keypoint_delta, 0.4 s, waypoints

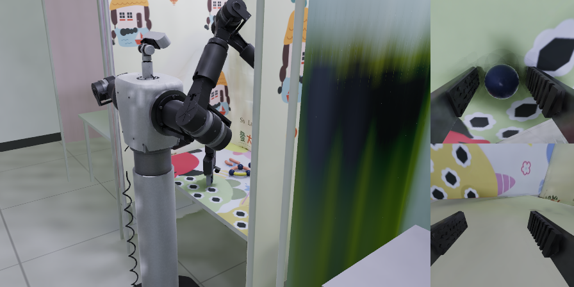R 336 580 1419, 27 95 17, 76 -32 57, 80. L -29 852 1777, 0 100 1, -16 1 -99, 57. Camera 874, 0 34 94, 100 0 0

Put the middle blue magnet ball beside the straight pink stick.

R500500500500500500500500500 L500503500505500533494501468
